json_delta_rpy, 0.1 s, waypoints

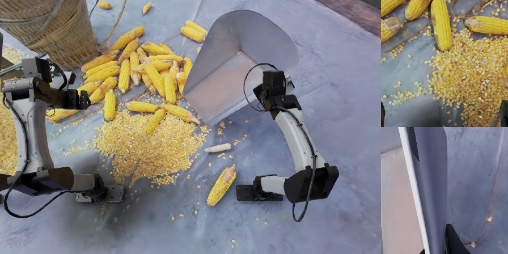R 362 -351 277, 71 -20 -67, -64 -58 -51, 4. L 278 392 322, 46 0 -89, 0 -100 0, 98. Camera -166 -32 972, 46 -1 -89, 0 -100 1

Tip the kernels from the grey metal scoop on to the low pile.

{"right": {"position": {"x": -0.2, "y": -1.9, "z": -21.5}, "rotation": {"roll": 6.1, "pitch": 2.1, "yaw": 8.4}, "grip": 0.00}, "left": {"position": {"x": 0.1, "y": 0.0, "z": 0.2}}}
